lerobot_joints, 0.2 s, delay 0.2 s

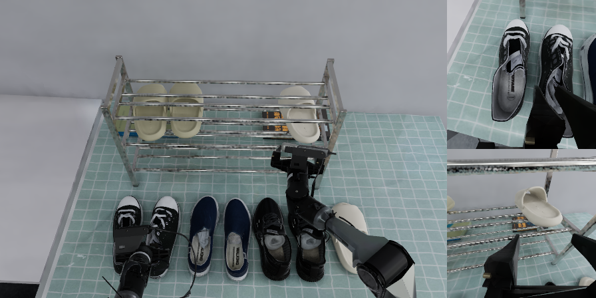R joints 37 106 -78 -87 42 104, 482 -107 237, 93 -14 -33, -15 -99 1, 99. L joints 1 53 -17 15 22 -18, 224 335 83, 58 13 -80, 15 -99 -5, 32. Camera -191 85 1126, 60 3 -80, 4 -100 0
{"right_j1.pos": 37.3, "right_j2.pos": 106.3, "right_j3.pos": -77.7, "right_j4.pos": -87.4, "right_j5.pos": 42.5, "right_j6.pos": 104.1, "right_grip.pos": 99, "left_j1.pos": 1.0, "left_j2.pos": 53.1, "left_j3.pos": -17.2, "left_j4.pos": 14.9, "left_j5.pos": 21.6, "left_j6.pos": -17.8, "left_grip.pos": 32}

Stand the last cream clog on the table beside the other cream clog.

{"right_j1.pos": 36.6, "right_j2.pos": 106.9, "right_j3.pos": -79.0, "right_j4.pos": -88.8, "right_j5.pos": 43.7, "right_j6.pos": 104.9, "right_grip.pos": 100, "left_j1.pos": 1.1, "left_j2.pos": 54.2, "left_j3.pos": -16.3, "left_j4.pos": 14.2, "left_j5.pos": 23.2, "left_j6.pos": -16.8, "left_grip.pos": 32}
